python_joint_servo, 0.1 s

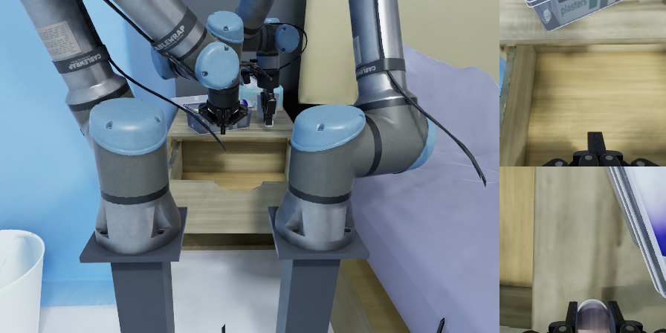R joints -73 -115 -103 -55 87 -79, 597 -144 39, -2 -4 -100, 100 10 -2, 30. L joints 27 -109 153 -148 -64 -60, 359 10 82, 50 0 -86, 0 -100 0, 0. Camera -564 15 376, 91 -8 -40, -7 -100 4
right.servo_j([-1.282, -2.004, -1.790, -0.969, 1.512, -1.385])
right.gripper.move(0.030)
left.servo_j([0.467, -1.896, 2.668, -2.575, -1.121, -1.053])
left.gripper.move(0.000)

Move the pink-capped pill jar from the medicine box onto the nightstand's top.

right.servo_j([-1.281, -2.024, -1.801, -0.938, 1.512, -1.384])
right.gripper.move(0.000)
